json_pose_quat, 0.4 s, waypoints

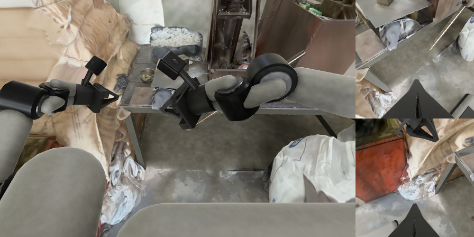R 374 93 349, 34 75 -57, 91 -41 0, 0. L 508 264 279, 60 -55 -58, -67 -74 1, 0. Base. Camera 63 60 640, 70 0 -72, 0 -100 -1
{"right": {"position": [0.374, 0.093, 0.349], "rotation": [0.249, -0.745, -0.480, -0.390], "gripper": 0.000}, "left": {"position": [0.508, 0.264, 0.279], "rotation": [0.167, 0.830, -0.317, 0.427], "gripper": 0.000}, "base": [0.000, 0.000, 0.000]}

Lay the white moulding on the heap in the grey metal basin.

{"base": [0.015, 0.002, -0.008]}
